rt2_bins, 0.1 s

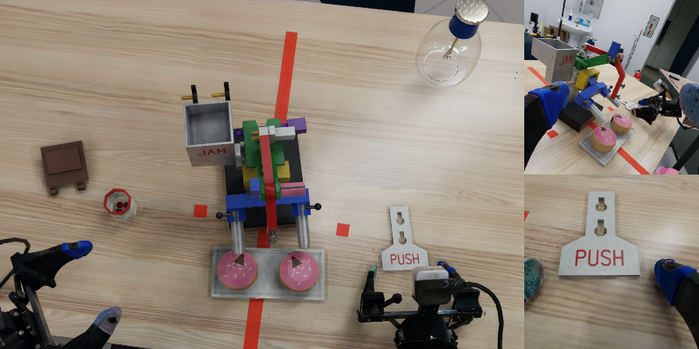R 243 -215 12, 85 13 -50, 15 -99 0, 90. L 148 168 214, 65 -73 21, -75 -57 33, 91. Camera 60 -25 895, 32 4 -95, 12 -99 0

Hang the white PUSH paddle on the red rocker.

0 128 128 128 128 128 128 11 128 128 128 128 128 128 0
